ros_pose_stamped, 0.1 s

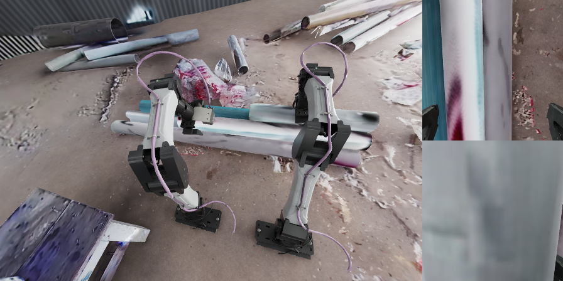R 488 -225 187, 21 -24 -95, -98 0 -21, 84. L 315 200 266, 32 -35 -88, -94 0 -34, 90. Camera -80 1 733, 54 24 -81, 24 -96 -12
right_pose: {position: {x: 0.4878, y: -0.2247, z: 0.1869}, orientation: {x: 0.690, y: -0.706, z: 0.161, w: 0.011}}
right_gripper: {position: 0.0838}
left_pose: {position: {x: 0.3148, y: 0.1998, z: 0.2661}, orientation: {x: 0.665, y: -0.705, z: 0.244, w: 0.002}}
left_gripper: {position: 0.0896}

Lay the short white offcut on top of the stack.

right_pose: {position: {x: 0.4880, y: -0.2247, z: 0.1865}, orientation: {x: 0.690, y: -0.705, z: 0.161, w: 0.011}}
right_gripper: {position: 0.0652}
left_pose: {position: {x: 0.3146, y: 0.1998, z: 0.2658}, orientation: {x: 0.665, y: -0.705, z: 0.244, w: 0.002}}
